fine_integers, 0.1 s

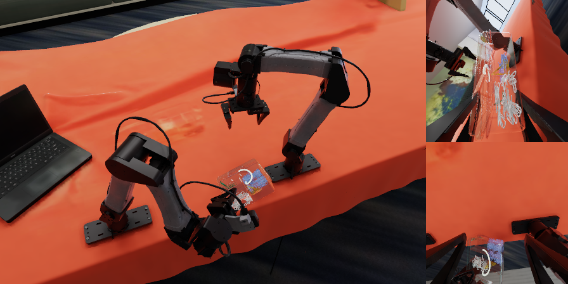R 115 -159 178, 2 -1 -100, -18 -98 1, 98. L -107 -36 100, 61 -79 -6, -45 -29 -85, 57. Camera -594 234 872, 67 -27 -70, -37 -93 0
11471,-15857,17834,31174,-2786,397,9820,-10745,-3576,10034,-12781,18356,-21131,5711

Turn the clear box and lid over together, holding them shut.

11479,-15862,17833,31171,-2785,405,9820,-10838,-3636,8712,-10107,18763,-20077,1622
